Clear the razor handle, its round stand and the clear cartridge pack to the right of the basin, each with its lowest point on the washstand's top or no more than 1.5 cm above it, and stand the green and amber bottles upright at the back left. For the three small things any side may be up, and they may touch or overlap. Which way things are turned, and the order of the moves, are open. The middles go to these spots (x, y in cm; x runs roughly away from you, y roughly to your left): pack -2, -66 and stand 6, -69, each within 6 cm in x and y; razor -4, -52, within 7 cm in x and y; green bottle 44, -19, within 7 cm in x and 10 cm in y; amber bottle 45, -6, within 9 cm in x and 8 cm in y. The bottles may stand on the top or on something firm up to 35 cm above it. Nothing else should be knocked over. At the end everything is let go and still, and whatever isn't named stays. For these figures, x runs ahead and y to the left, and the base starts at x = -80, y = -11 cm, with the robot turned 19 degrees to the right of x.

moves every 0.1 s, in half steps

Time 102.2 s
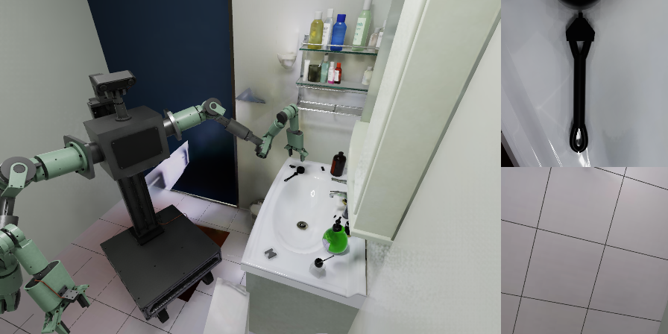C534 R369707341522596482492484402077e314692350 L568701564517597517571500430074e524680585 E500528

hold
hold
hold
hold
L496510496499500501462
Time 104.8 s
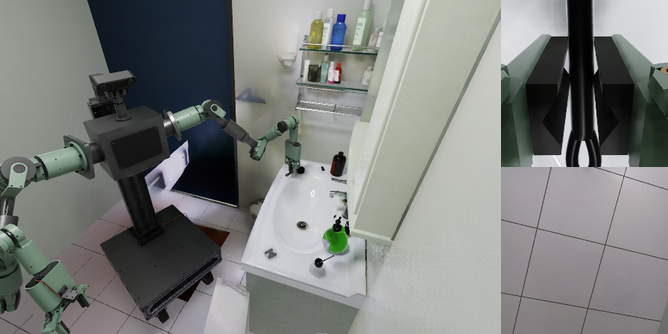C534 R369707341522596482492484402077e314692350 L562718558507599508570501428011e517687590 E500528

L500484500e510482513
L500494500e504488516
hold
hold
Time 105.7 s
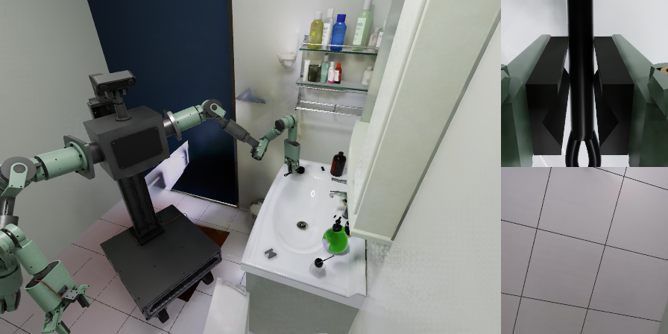C534 R369707341522596482492484402077e314692350 L559714550508599507563501422011e520685586 E500528

L463480402500548500490e525480462
L459478389500562500490
L461484390497566500490
L462490398497566500490
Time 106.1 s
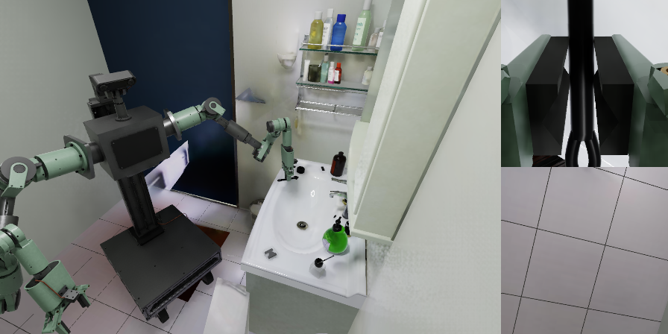C534 R369707341522596482492484402077e314692350 L551711528510599503523501403011e524681576 E500528

L465494403500566500490e519478462
L466496408500566500490e519474462
L467498412500566500490
L469498413499566499490
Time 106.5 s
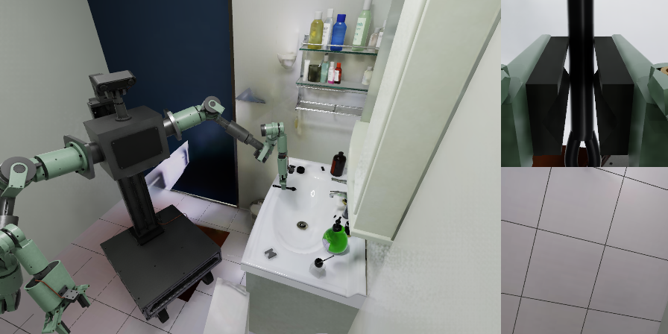C534 R369707341522596482492484402077e314692350 L544711509511599497472501404011e528677567 E500528

L467498412499566499490
L467498412500564500490
L466498413500564500490
L466496410499564501490
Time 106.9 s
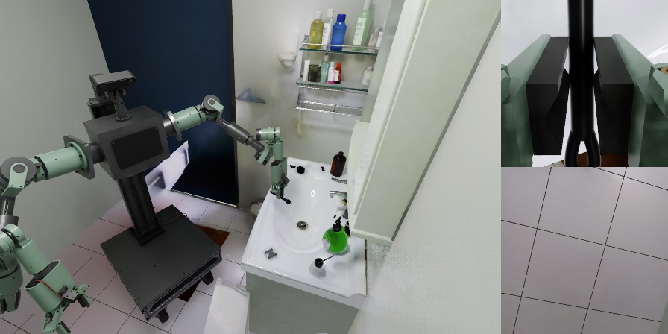C534 R369707341522596482492484402077e314692350 L537711490508599493429501430011e529674555 E500528

L463498405499566501490
L462498400500566500490
L458496390500564500490
L455496385500560500490
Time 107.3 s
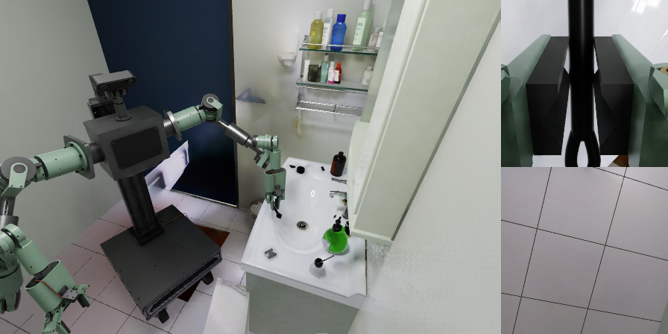C534 R369707341522596482492484402077e314692350 L529711468503600491404501473011e528670540 E500528

L458506390499550499490
L461516399497538500490
L473546432499520501490
L482570459
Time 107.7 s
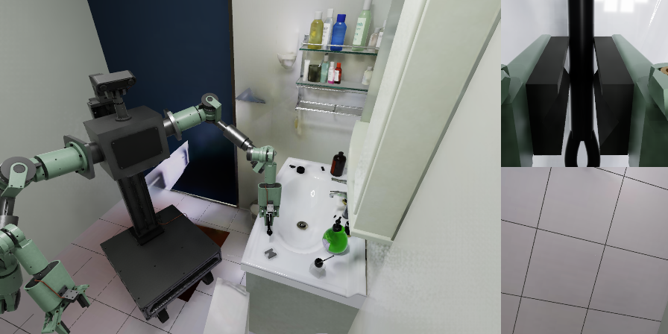C534 R369707341522596482492484402077e314692350 L521717450501599489400500496011e524668527 E500528

L492564483
L496548496
L500532503
L500522500
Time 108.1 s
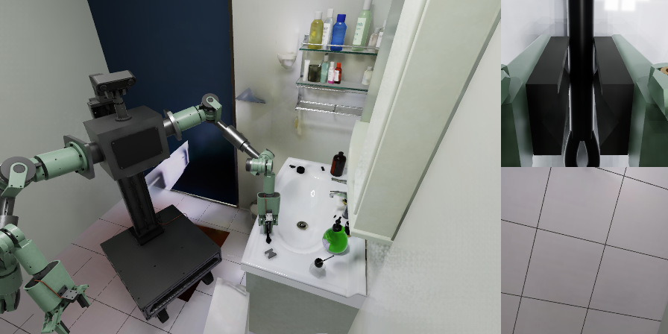C534 R369707341522596482492484402077e314692350 L521727449501599489400500496011e522673528 E500528

L500512500500500500526
L500504500500500500526
L500500500500500500523
L500498500500500500507
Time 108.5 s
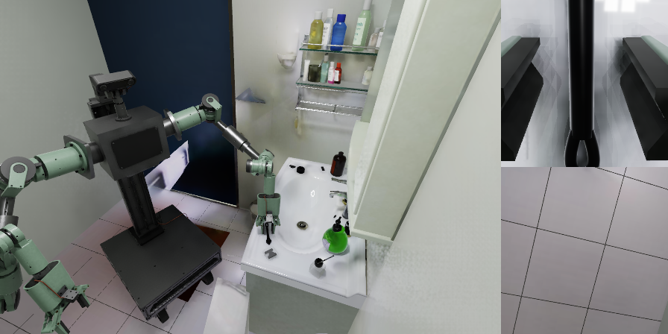C534 R369707341522596482492484402077e314692350 L521728448500599489400500496035e522673528 E500528

hold
hold
L500486500
L500470500
L501438499499498499540
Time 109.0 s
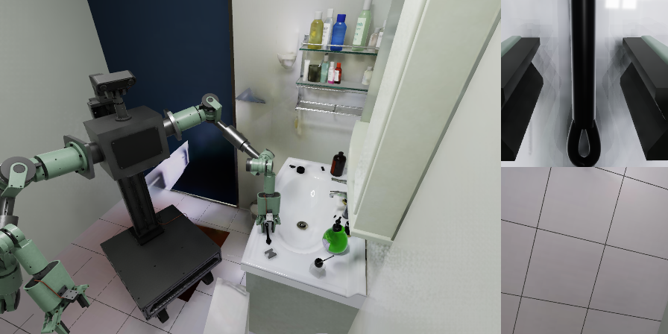C534 R369707341522596482492484402077e314692350 L521724449501600490400501495039e522671528 E500528

L503410497496496499540
L531400495486484494531
L560396492478474488512
L592418488469464485500
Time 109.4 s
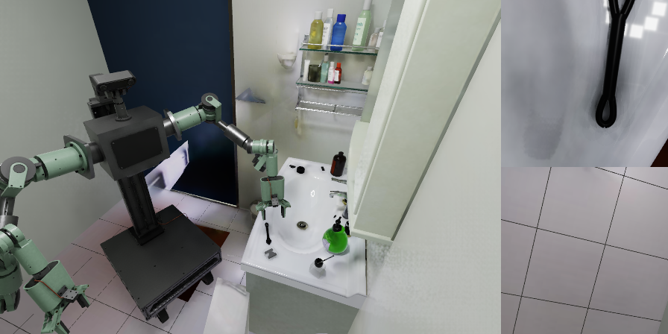C534 R369707341522596482491484402077e314692350 L529704447509597478402504481075e527666529 E500528

L616438484463456483500
L623450486462454481500
L626452489459452481500
L626454489461454483500
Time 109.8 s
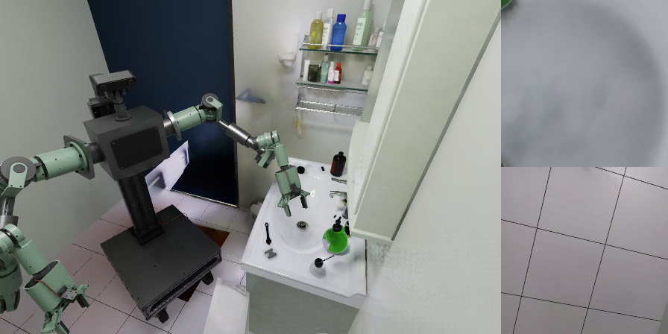C534 R369707341522596482491484402077e314692350 L555692443533585458416506446075e530667539 E500528

L626454489463456483500
L608460490473466487500
L598464491480476488500
L569474494487486493500
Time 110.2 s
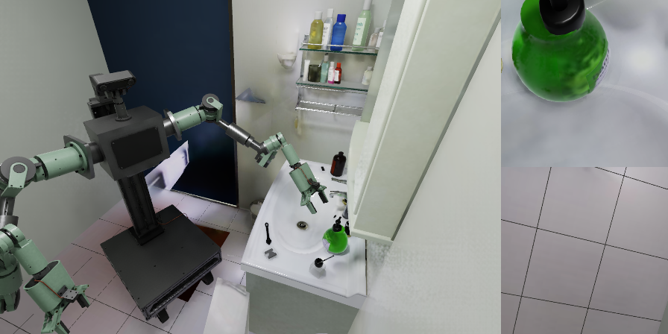C534 R369707341522596482492484402077e314692350 L577684441550572452430501428075e530669543 E500528

L541484496494492497500
L518492499
L503496500
hold
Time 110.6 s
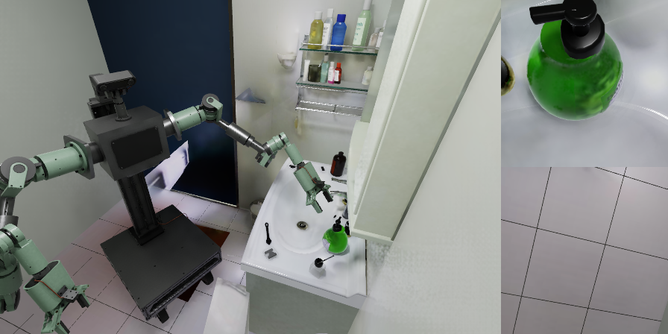C534 R369707341522596482492484402077e314692350 L580683441552571452432501427075e530668543 E500528

hold
L507508496
L514516492
L530536482
L541552474
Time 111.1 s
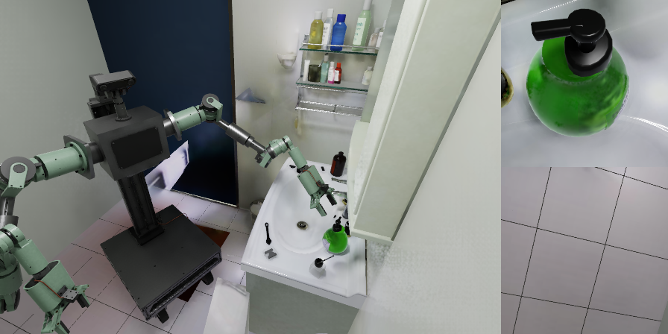C534 R369707341522596482492484402077e314692350 L586687438552570452433499426075e530669543 E500528

L546566469
L549572464
L536556471
L523540478
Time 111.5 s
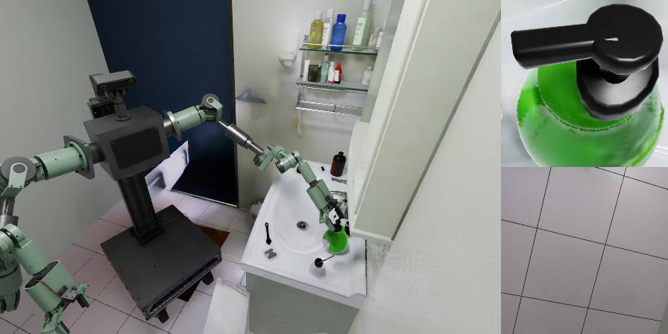C534 R369707341522596482492484402077e314692350 L595701432552571453433500426075e527671540 E500528

L514524483
L509516489
L504508496500500500460
L501502499500500500460
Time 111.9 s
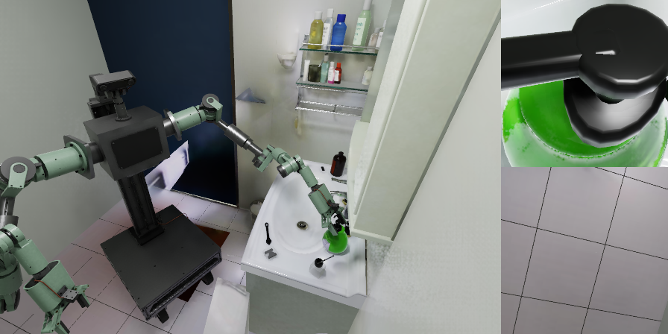C534 R369707341522596482492484402077e314692350 L596704430552571452433499426061e527672538 E500528

L500498500500500500460
L500500500500500500460
L500500500500500500460
L500498500500500500460
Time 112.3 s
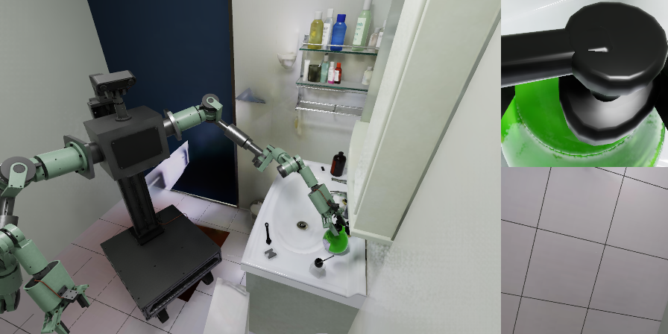C534 R369707341522596482492484402077e314692350 L596704430552571452433499426055e527672538 E500528

L500490500
L500482500
L500464500
L501450499
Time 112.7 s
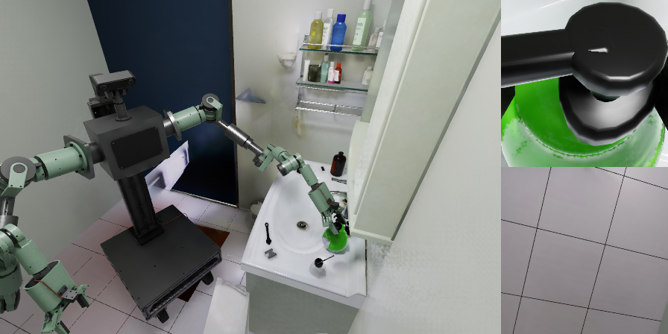C534 R369707341522596482492484402077e314692350 L596701431552572453433500426055e527670537 E500528

L501456499
L500472500
L500486500
L501494499
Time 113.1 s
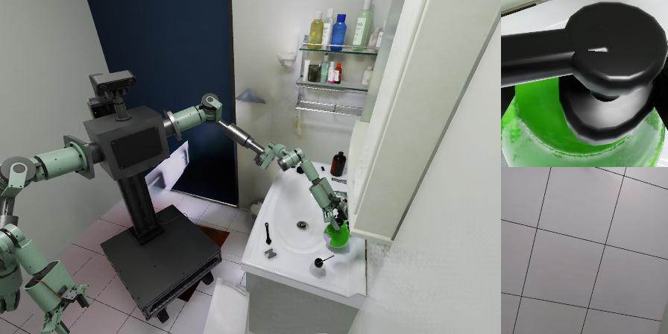C534 R369707341522596482492484402077e314692350 L596696430552572453433500426055e529668537 E500528

hold
hold
L493498507
L487498515
L471500534500496500490
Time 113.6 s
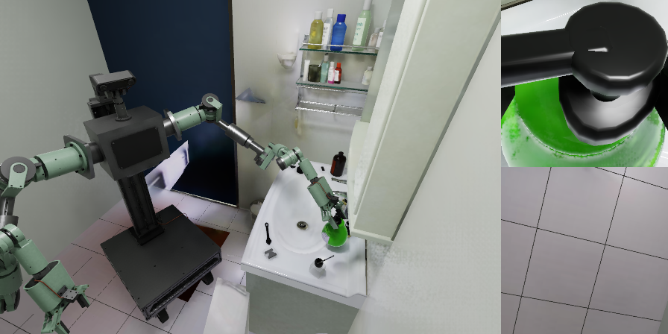C534 R369707341522596482491484402077e314692350 L593695433552571453433500426055e529669539 E500528

L460500550
L444500574500494500490
L437502593500490500490
L436506607503488500490
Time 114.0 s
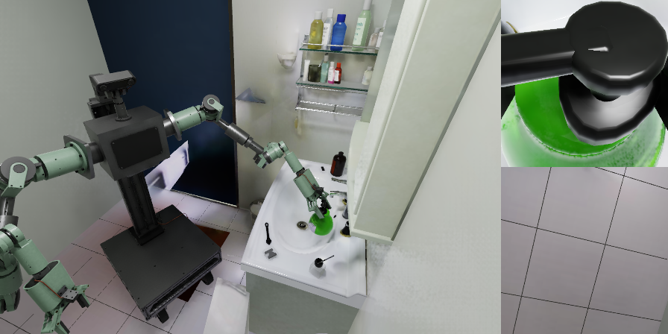C534 R369707341522596482491484402077e314692350 L581695449555571456438500422055e528675551 E500528

L441504617503486500490
L456502627501484499490
L469500631500482500490
L486500634500480500490
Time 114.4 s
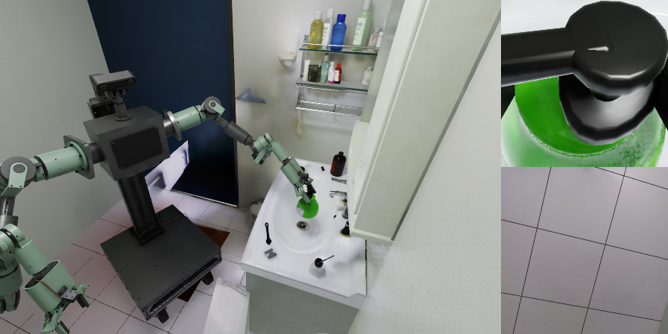C534 R369707341522596482491484402077e314692350 L572695475560572464448500415055e526680568 E500528

L498504633503480500490
L522502635503480500490
L538502631500480500490e476506590
L562504615500480500490e478502578
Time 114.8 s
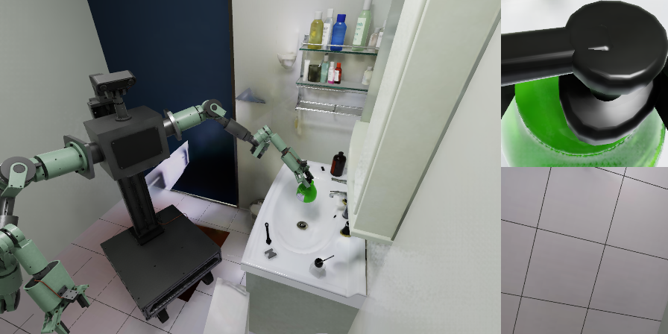C534 R369707341522596482492484402077e314692350 L578695502564571473461500408055e523680586 E500528

L582506601501480501490
L602498588501480499490
L611498576501482499490
L614500568500482500490
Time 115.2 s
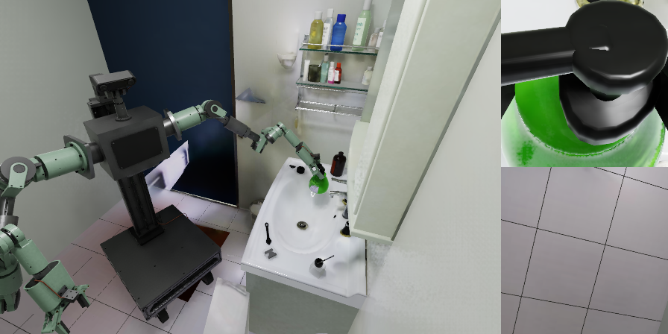C534 R369707341522596482492484402077e314692350 L600695520567572483474501403055e522677596 E500528

L615500564500482500490
L618498561499486499490
L618496555499488499490
L600500548500490500490
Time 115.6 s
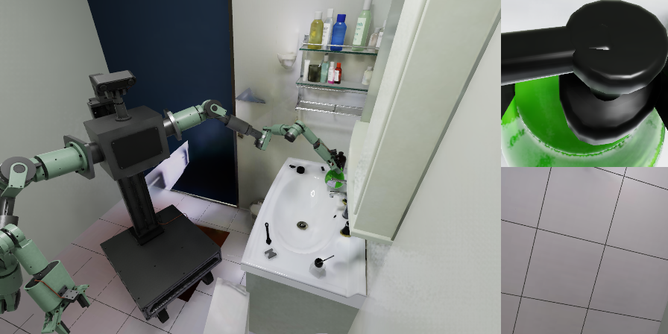C534 R369707341522596482492484402077e314692350 L624696533569572490484501401055e525672597 E500528

L587498538499492501490
L560516525
L538530513
L517532506
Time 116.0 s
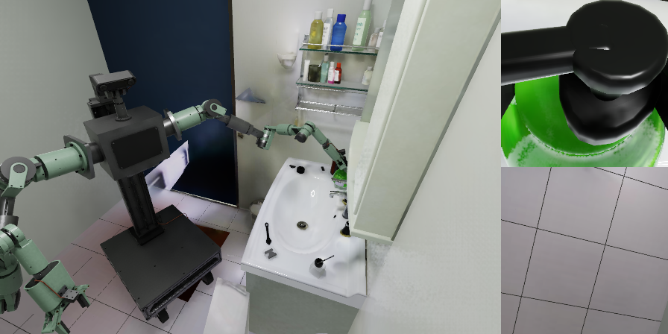C534 R369707341522596482492484402077e314692350 L635700538569572491487500401055e527670595 E500528

L503528503
L501522501
L500518500
L500508500500500500522
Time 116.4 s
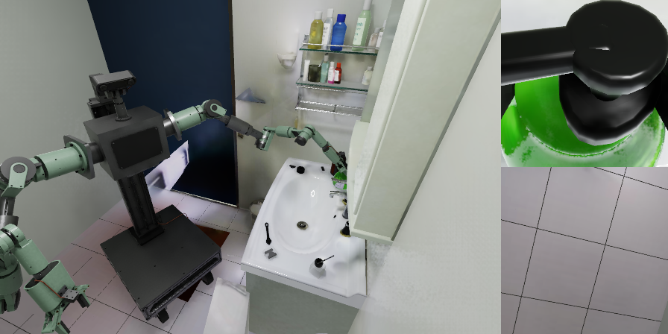C534 R369707341522596482492484402077e314692350 L636703538569572491487501401055e526672595 E500528

L501502501500500500522
L500500500500500500520
L500500500500500500509
hold
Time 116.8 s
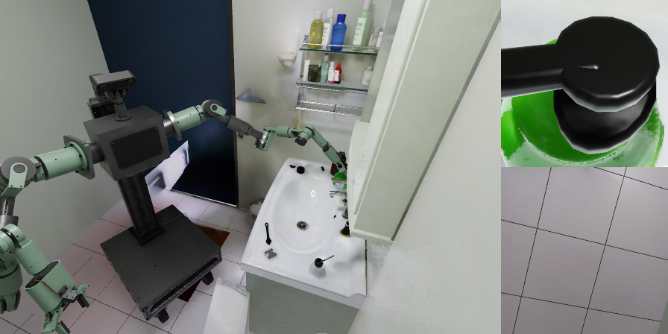C534 R369707341522596482492484402077e314692350 L636703538569571491487500401074e526672596 E500528

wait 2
L492488500
L484478501
L469456505
L453436509
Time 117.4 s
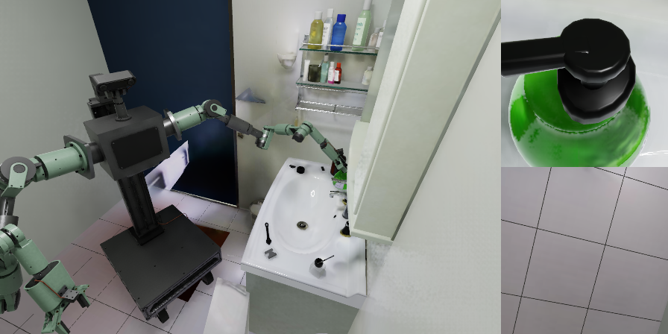C534 R369707341522596482492484402077e314692350 L631696538570571491486500401074e525670598 E500528

L436442523500500503500
L425458537501500504500
L414490561504502516500
L407514577505502526500
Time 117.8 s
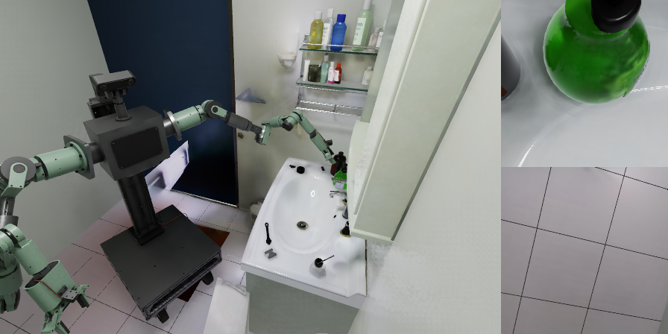C534 R369707341522596482492484402077e314692350 L614690547564577491486500401074e523667607 E500528

L406528581505500531500
L406536581505502534500
L406542578505502534500
L410548574505502534500
